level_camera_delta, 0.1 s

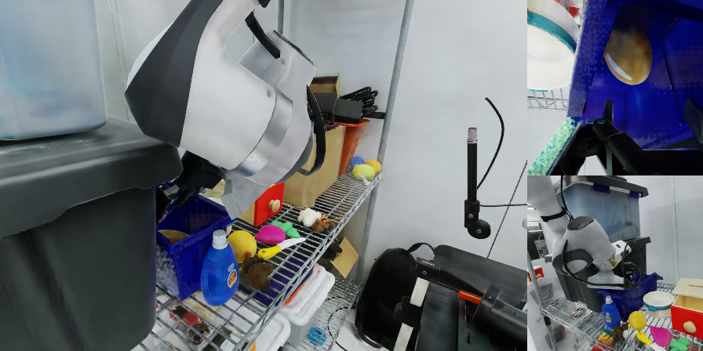R -167 237 425, -58 77 25, -38 1 -92, 66. Camera 364, 1 36 93, 100 -2 0

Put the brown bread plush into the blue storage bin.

R515472494500499500501
